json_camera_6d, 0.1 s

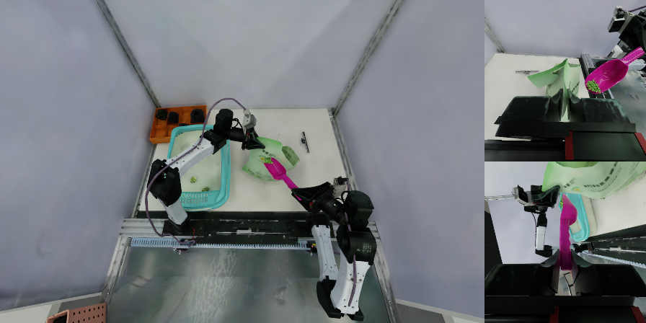R 193 108 674, -56 -50 66, 24 66 71, 20. L 88 -73 825, 99 16 3, -11 80 -60, 10. Camera 970, -3 -49 -87
{"right": {"position": [0.193, 0.108, 0.674], "rotation": [0.793, -0.555, 0.252, 0.240, 0.664, 0.708], "gripper": 0.020}, "left": {"position": [0.088, -0.073, 0.825], "rotation": [0.122, -0.583, -0.803, -0.113, 0.796, -0.595], "gripper": 0.010}}

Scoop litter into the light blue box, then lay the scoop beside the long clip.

{"right": {"position": [0.171, 0.093, 0.679], "rotation": [0.669, -0.670, 0.323, 0.211, 0.588, 0.781], "gripper": 0.000}, "left": {"position": [0.086, -0.075, 0.832], "rotation": [0.129, -0.576, -0.807, -0.089, 0.804, -0.588], "gripper": 0.000}}
